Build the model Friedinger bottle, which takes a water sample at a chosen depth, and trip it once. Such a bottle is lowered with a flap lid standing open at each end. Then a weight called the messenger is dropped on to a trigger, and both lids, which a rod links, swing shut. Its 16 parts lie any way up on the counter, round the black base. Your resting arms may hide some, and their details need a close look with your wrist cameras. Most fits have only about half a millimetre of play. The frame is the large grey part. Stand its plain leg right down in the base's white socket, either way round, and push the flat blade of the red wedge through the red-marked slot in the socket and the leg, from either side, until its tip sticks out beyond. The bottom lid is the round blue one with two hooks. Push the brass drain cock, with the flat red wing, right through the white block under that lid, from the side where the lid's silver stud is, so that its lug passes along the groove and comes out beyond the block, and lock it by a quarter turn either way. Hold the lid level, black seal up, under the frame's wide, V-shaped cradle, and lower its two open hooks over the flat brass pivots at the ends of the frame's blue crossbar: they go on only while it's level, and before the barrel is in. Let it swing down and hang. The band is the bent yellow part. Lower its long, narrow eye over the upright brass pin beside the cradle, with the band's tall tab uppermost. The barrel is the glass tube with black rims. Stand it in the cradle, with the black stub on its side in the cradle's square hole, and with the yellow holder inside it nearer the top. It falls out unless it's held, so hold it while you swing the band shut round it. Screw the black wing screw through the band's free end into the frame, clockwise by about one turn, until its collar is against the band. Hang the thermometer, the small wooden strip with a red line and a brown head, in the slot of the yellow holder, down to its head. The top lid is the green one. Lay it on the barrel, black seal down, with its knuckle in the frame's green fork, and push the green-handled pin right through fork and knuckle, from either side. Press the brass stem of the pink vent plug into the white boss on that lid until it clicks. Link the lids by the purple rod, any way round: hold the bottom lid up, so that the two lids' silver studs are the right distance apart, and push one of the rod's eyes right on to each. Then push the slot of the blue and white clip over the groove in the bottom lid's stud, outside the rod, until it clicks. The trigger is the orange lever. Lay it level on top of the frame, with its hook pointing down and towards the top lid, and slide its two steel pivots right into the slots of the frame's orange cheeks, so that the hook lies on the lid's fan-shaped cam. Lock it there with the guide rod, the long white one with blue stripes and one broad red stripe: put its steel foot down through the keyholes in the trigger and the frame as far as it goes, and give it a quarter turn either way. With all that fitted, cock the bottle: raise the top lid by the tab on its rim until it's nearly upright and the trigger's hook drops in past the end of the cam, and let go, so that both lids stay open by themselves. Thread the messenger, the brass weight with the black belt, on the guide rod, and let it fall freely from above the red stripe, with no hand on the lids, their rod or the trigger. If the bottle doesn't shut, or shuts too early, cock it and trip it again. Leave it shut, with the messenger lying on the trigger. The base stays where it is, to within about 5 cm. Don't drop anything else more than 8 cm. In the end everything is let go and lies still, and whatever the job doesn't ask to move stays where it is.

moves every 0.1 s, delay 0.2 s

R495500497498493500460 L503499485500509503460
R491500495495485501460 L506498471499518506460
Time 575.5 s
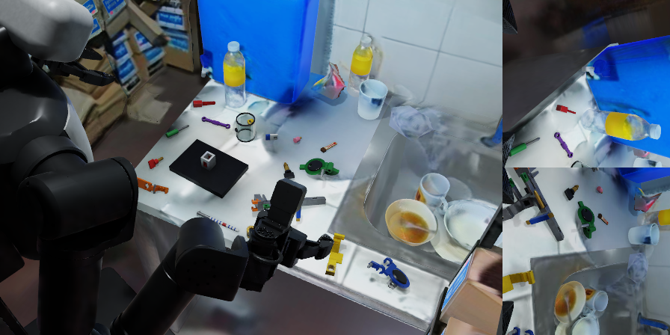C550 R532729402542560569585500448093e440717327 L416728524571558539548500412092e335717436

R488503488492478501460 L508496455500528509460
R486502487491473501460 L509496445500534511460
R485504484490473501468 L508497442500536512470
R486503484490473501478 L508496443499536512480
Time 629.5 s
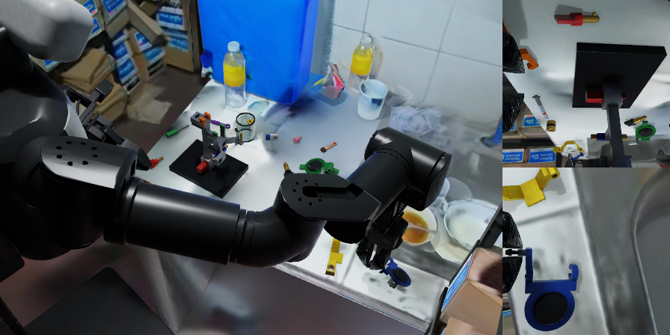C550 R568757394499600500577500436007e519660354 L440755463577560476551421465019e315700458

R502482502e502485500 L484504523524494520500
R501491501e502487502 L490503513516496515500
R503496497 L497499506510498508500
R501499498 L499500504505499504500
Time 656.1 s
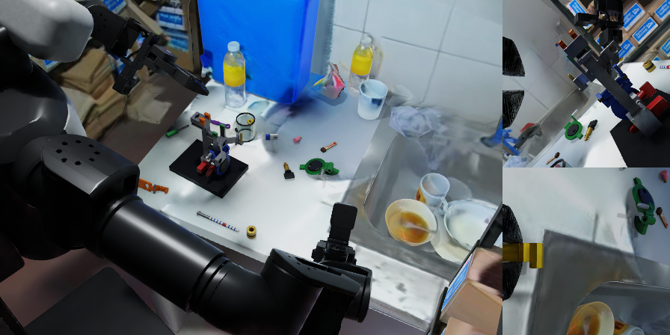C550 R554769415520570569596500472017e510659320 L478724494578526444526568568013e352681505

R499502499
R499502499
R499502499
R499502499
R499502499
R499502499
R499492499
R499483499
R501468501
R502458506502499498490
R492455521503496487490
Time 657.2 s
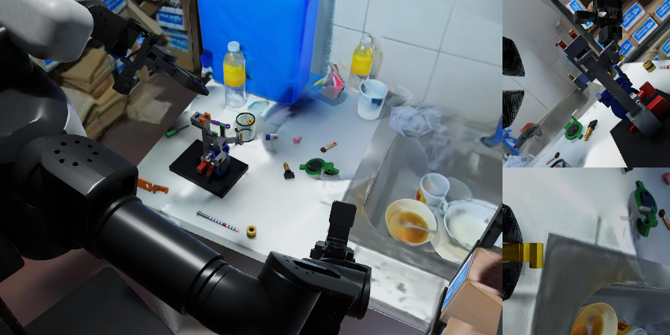C550 R552765413519572567596500472018e508657317 L478724494578526444526568568013e352681505

R480457534504493476490
R466462541504490473490
R466465540503490472490
R463469542502489472490
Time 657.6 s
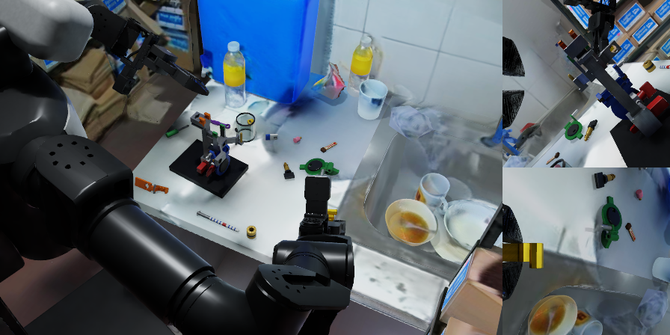C550 R548751421531564570595477478018e506654313 L478724494578526444526568568013e352681505

R461471544502489471490
R460475544503489470490
R458479544503488470490e513524535
R457483543502488470490e511530541
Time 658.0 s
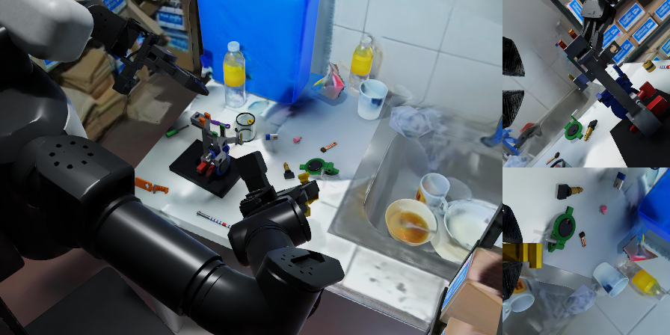C550 R534736440548541578573432491018e510658322 L478724494578526444526568568013e352681505

R457483544502489470490
R456489546502488469490
R456493546502488468490
R465500536501491474490
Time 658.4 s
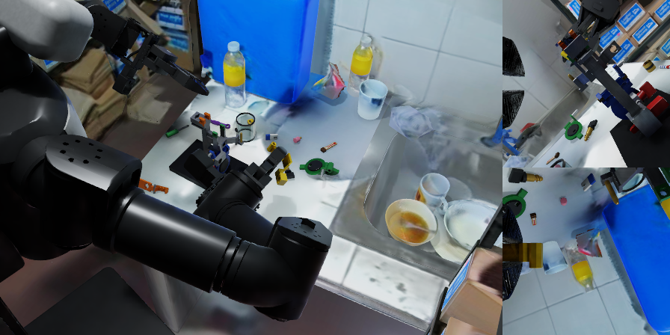C550 R518729459548516586534406498018e515668341 L478724494578526444526568568013e352681505

R472501528501492480490e492523535
R485502517500495487490e493515518
R491504508500498494490
R497500504
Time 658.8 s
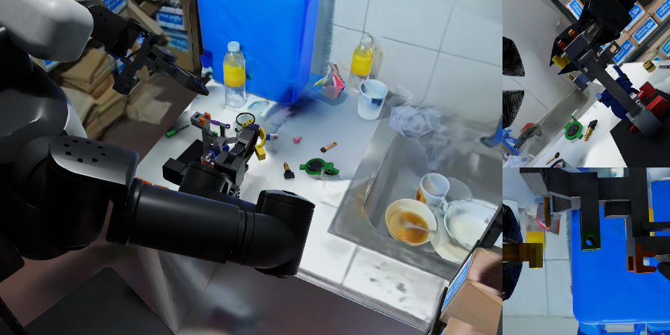C550 R507728470542501591504400499018e514676357 L478724494578526444526568568013e352681505

hold
hold
hold
R501502501500499500490
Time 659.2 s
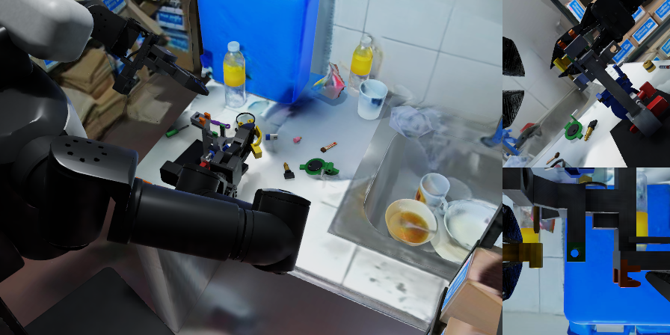C550 R506728472540500591500400499018e513678360 L478724494578526444526568568013e352681505

R500504502499498501490
R501504501
R503502501
R503503500
R501503500
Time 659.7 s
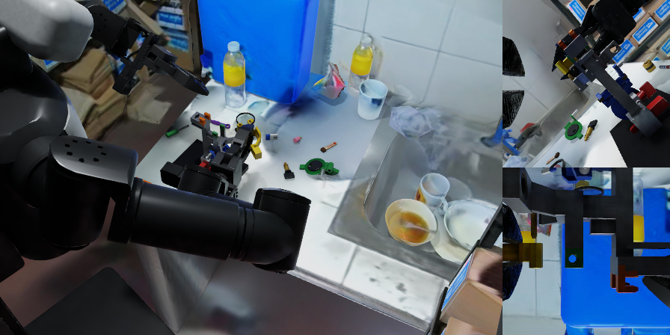C550 R506730472539501592501400500018e513678360 L478724494578526444526568568013e352681505

R499504500
R499504500
R500505500
R500505500
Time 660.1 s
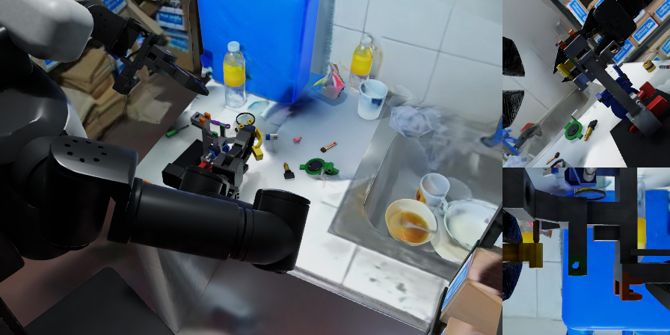C550 R506731472539501592501400500018e513678360 L478724494578526444526568568013e352681505

R500504500
R500503500
hold
hold
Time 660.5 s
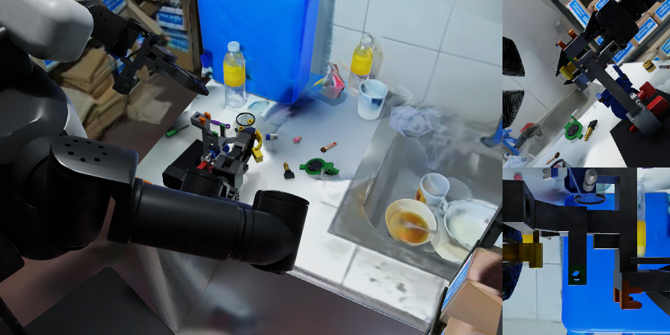C550 R506733472539501592501400500018e513679360 L478724494578526444526568568013e352681505

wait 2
R500503500
R500506500
R500509500
R500511499500501500490
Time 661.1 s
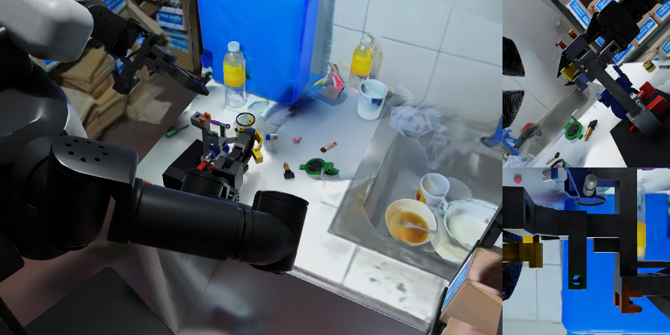C550 R506734472539501592501400500018e512680360 L478724494578526444526568568013e352681505

R500509499
R500507500
R500504500
R500502500500501500490
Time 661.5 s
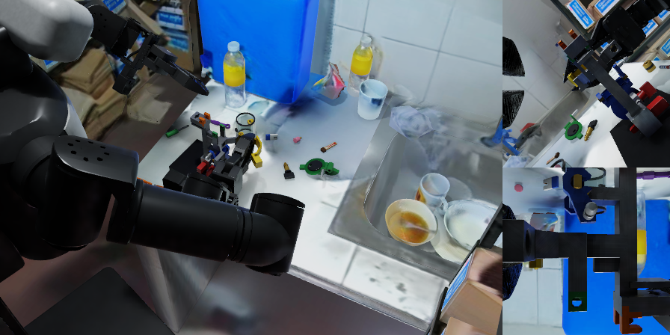C550 R506737472539501592501400500018e511682361 L478724494578526444526568568013e352681505

R500502500
R500503501
R500504500
R500504500
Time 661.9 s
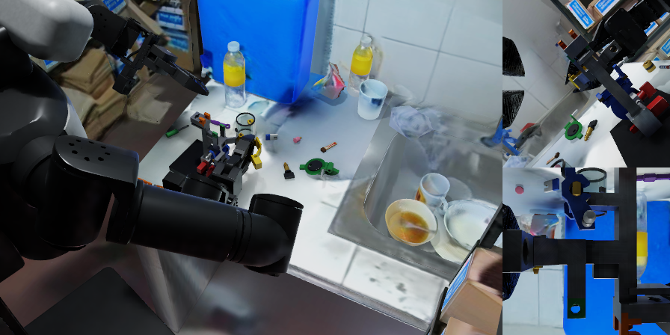C550 R506738472540500592501400500018e511683361 L478724494578526444526568568013e352681505

R500504499
R500504499
R500504499
R500504499
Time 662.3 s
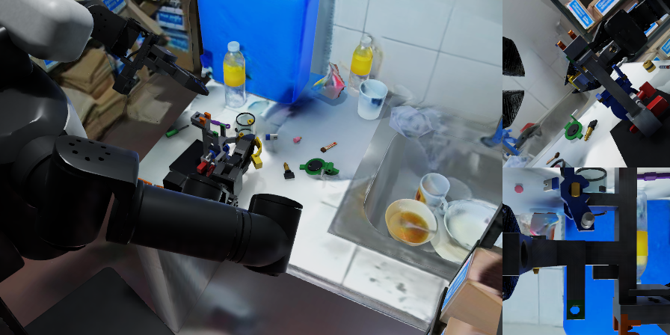C550 R506738472540499592500400499018e510683362 L478724494578526444526568568013e352681505

R499504499
R499503499
R499503499
R500503499
R500503499
R499503499
R499503499
R500503499
R500503499
R500502499499501501514
R500501499499501501513
R499501500499500500511
R500498501500500500505
hold
R500498501
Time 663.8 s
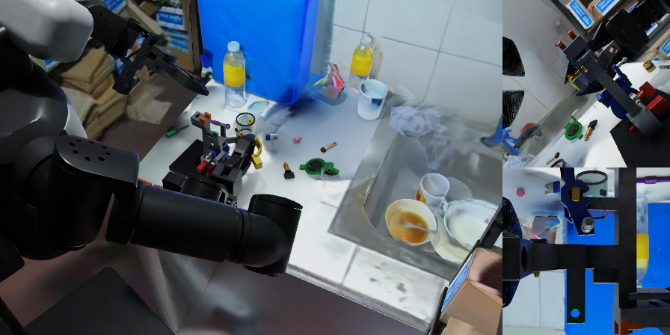C550 R506739472541501591501400501029e510683361 L478724494578526444526568568013e352680505

R500498501
R500498501
R500498501
R500498501
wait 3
R498499494 L505506501505497504500
R495499488 L509512503510494509500
R492502479 L514514503514493513540
R489503474 L517517505518491516540
R491504479 L520516502519491516540
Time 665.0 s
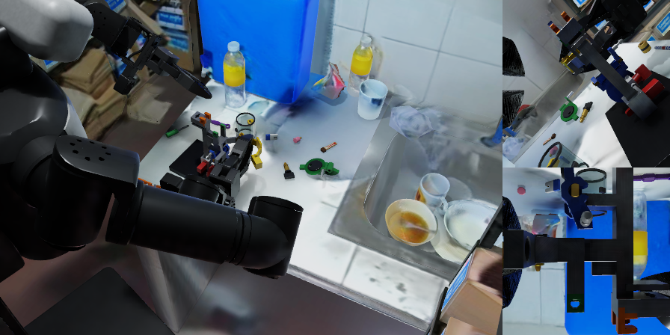C550 R504738468541500591501400500029e510684359 L481730497578544455511561579022e354680505

R494503485 L519517500519491516525
R498501492 L520519500519491517514
R500502496 L520519499518492517506
L521519499518491516500
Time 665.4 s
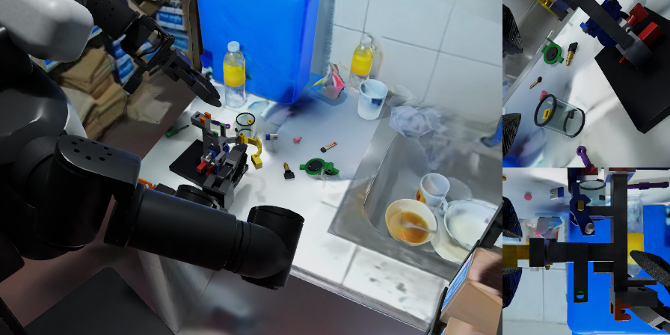C550 R501738462541501591501400500029e510684356 L488739500568572485484534593064e365680505

L520520501519490517500
L516516497513494513500
L513510497508497509500
L505506501505498505500
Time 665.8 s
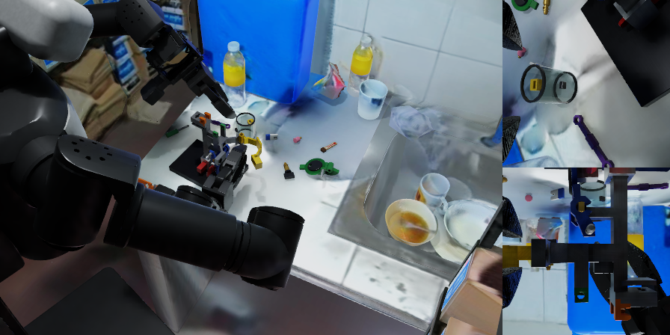C550 R501738462541501591501400500029e510684356 L494746501552585511468507594066e381682503

L503502498
hold
hold
hold
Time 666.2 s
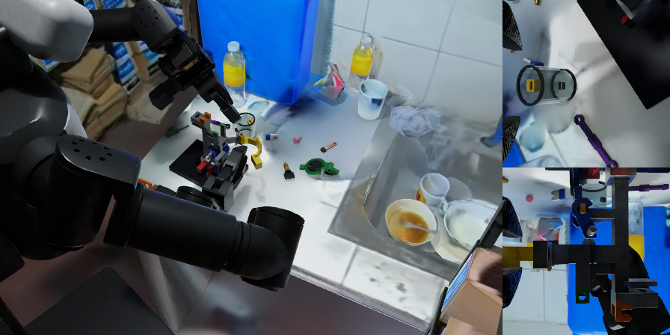C550 R501739462541501591501400500029e510684355 L496748501546587518466499594066e390682500

L508512504500499499500
L515524508
L512526505
L509522502
L506513501
L503507500
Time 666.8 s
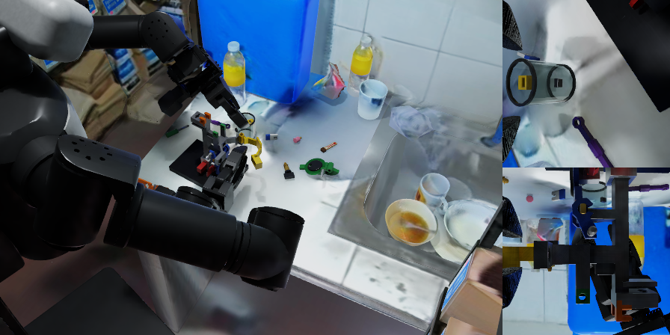C550 R501739462541501591501400500029e510684355 L502756504547586518465499594066e393683498

L502503500500500499460
L501501500500500499460
L499501499500500500460
L499502499500500501460
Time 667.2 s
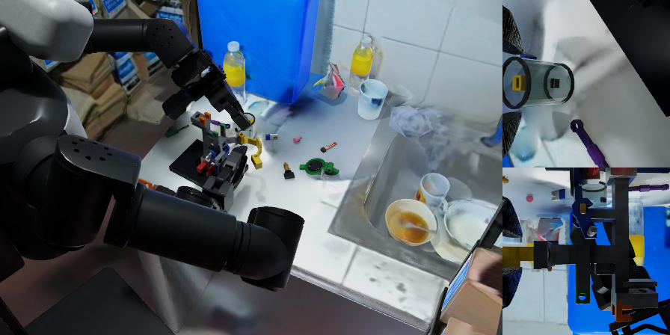C550 R501739462541501591501400500029e510684355 L503758504548586518465500594051e394683497

L499502499499500501460
L499502499499500500460
L498502499
L498502499
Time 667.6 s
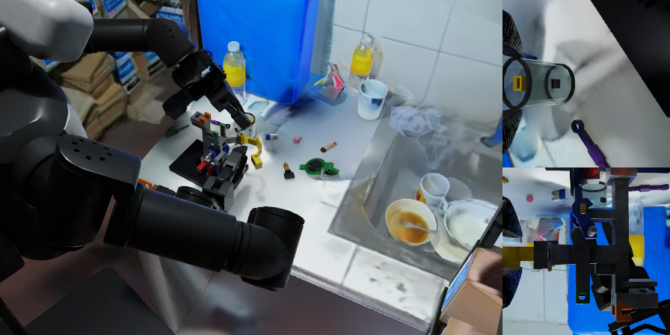C550 R501739462541501591501400500029e510684355 L503758504547586518465500593052e394683497

L498502499
L499502499
L499502499
L499502499
L499502499
L499502499
L499502499
R497491493500499511500 L499492499
R495482486501499522500 L498483499
R495475479502499533500 L501470501
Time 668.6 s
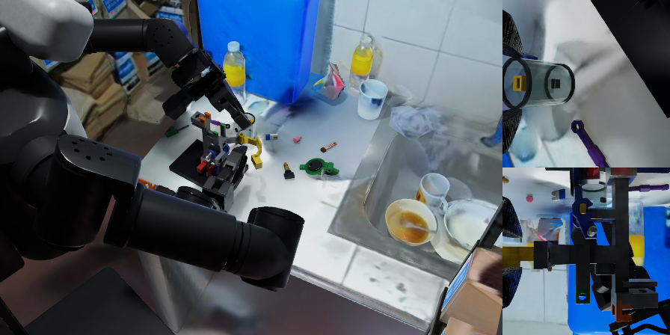C550 R501739461541502591505400501029e511682353 L503758504547586518465500594052e394683498

R493474475503499541500 L505459504
R495484472503500543500 L522457500500506497490
R495497472502500543500 L538459497498512496490
R496514471501500541500e483485454 L544460492497514495490
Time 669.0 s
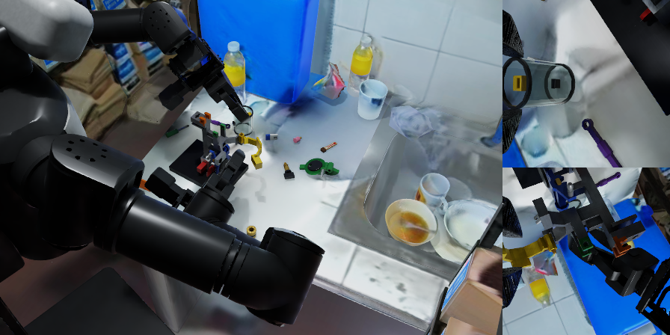C550 R496731451530522593562422498029e512669331 L504746502548587514468502595052e397678499

R497523472502500540500e484494468 L541461489497514496490
R497539472501500538500 L529464480497514497490
R498548473500500535500 L521463472497514497490
R496542479499500526500 L509466464497515498490
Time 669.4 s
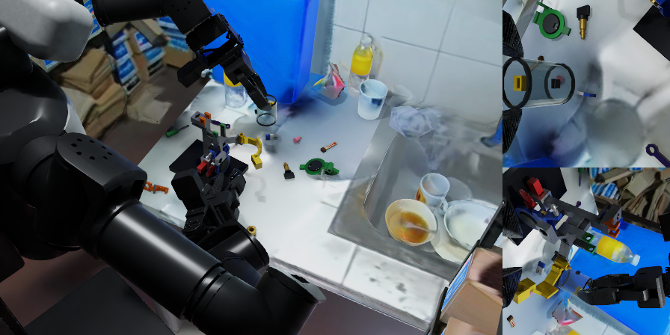C550 R492737441514530594594465498029e507665317 L517734497553585499487509599052e406668497

R496530485499500516500 L503465458497515498490
R496514494499499508500 L500465453496516498490
R498506498 L500465452496516498490
L497468456497515499490
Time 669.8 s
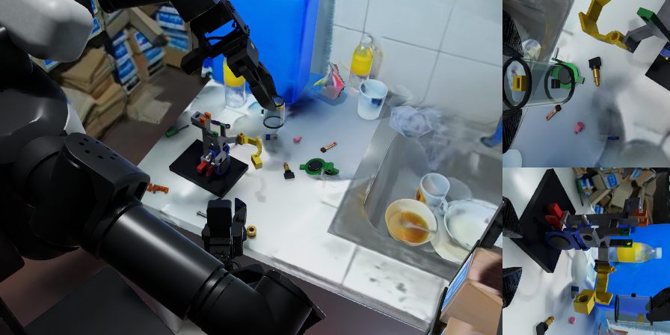C550 R491752434503533594600499498029e506669318 L520720478552583479511517598052e411659496

R500499502 L495471458498515500490
R501499502 L483486470504517499490e495480506
R500499502 L472499481509518498490e484485513
R500498502 L461515496513517499490
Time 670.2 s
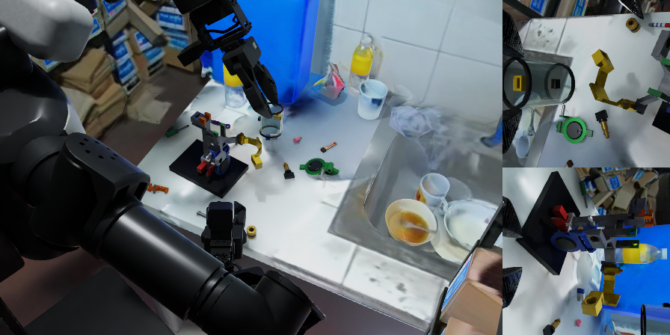C550 R491752433502533594600499498029e506669318 L517711463547582466530521593052e412654496

R500498502 L459519500514516498490
R500498502 L469517500511512498490
R500498502 L480513499507508499490
R500498502 L491517499503504499490
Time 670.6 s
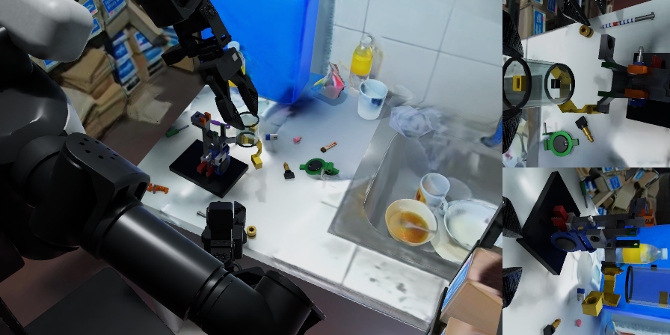C550 R491752433502533594600499498029e506669318 L501718460541586471553504585052e404652502

L496523500
L497529500
L499529499
L499522499
